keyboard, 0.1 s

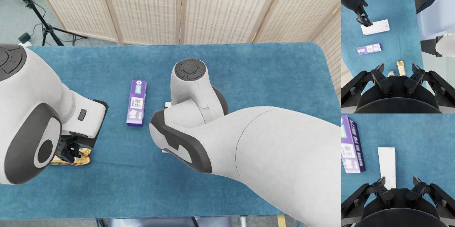R 43 753 280, 1 100 -1, 100 -1 -7, 85. L -217 558 170, -1 100 1, -24 1 -97, 85. Camera 843, -1 92 38, 100 1 0

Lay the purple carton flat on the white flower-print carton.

R> d29 r4 s6 x1 L> d6 f9 w16 e7
